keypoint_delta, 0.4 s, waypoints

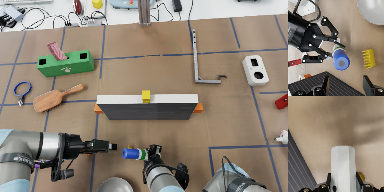R -30 734 80, -24 86 46, -30 38 -87, 39. L -154 642 93, 74 67 5, -67 74 -1, 57. Camera 813, -5 91 41, 100 6 0

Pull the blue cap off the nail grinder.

R500500500489516466512486534 L546539492504498493506488493
